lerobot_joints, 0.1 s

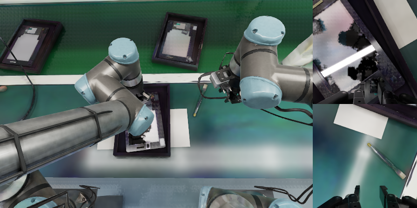R joints 81 -98 129 -121 -90 61, 391 -236 133, 0 0 -100, 94 34 0, 38. L joints 46 -79 126 -136 -90 -14, 415 93 49, 0 1 -100, 50 86 1, 26. Camera 74 -14 779, 40 3 -91, 0 -100 -4
{"right_j1.pos": 80.8, "right_j2.pos": -98.0, "right_j3.pos": 129.2, "right_j4.pos": -121.0, "right_j5.pos": -90.2, "right_j6.pos": 60.7, "right_grip.pos": 43, "left_j1.pos": 46.2, "left_j2.pos": -79.3, "left_j3.pos": 125.8, "left_j4.pos": -136.1, "left_j5.pos": -89.8, "left_j6.pos": -13.5, "left_grip.pos": 30}

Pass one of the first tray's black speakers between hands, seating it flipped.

{"right_j1.pos": 80.8, "right_j2.pos": -98.0, "right_j3.pos": 129.2, "right_j4.pos": -121.0, "right_j5.pos": -90.2, "right_j6.pos": 60.7, "right_grip.pos": 44, "left_j1.pos": 46.8, "left_j2.pos": -79.3, "left_j3.pos": 125.8, "left_j4.pos": -136.1, "left_j5.pos": -89.8, "left_j6.pos": -12.9, "left_grip.pos": 30}
